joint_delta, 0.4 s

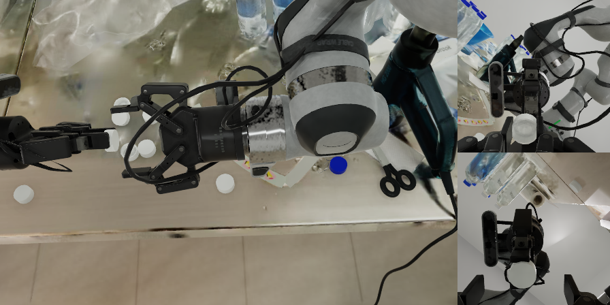R joints 35 25 13 -135 133 107 -34, 295 203 171, -1 100 1, -71 0 -70, 87. L joints 27 14 -6 -154 -67 88 122, 303 222 171, -3 -100 -1, -70 1 72, 29. Camera -17 8 700, 47 7 -88, -3 -99 -10

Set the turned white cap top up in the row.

R503506502507523511489501 L503507498506498494508472
